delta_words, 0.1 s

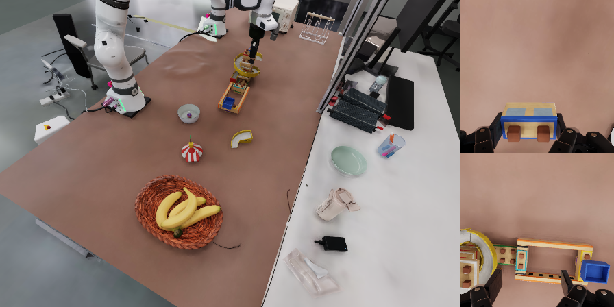R 159 587 1049, 1 100 0, -23 0 -97, 75. L 257 634 1672, -5 99 9, -100 -5 6, 64. Camera 851, 5 81 59, 100 -7 0

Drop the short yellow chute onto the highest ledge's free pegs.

R left 3 near 19 ccw 1 close 1 L left 4 up 10 near 7 cw 4 close 40
